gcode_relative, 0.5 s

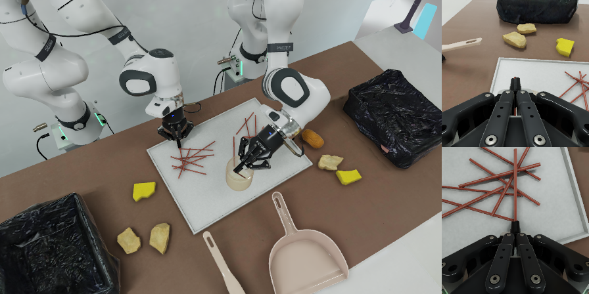R 317 -99 18, 34 -8 -94, -24 -97 0, 2. L 555 7 133, 14 -87 -47, -99 -15 0, 2. Camera 906 -237 961, -46 24 -85, 46 89 0

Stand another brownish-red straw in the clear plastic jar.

T1 G91 G1 X0.3 Y-0.7 Z18.6 A1.7 B6.7 C0.2 S0.0
T2 G91 G1 X0.0 Y0.0 Z0.0 A0.0 B0.0 C0.0 S0.1
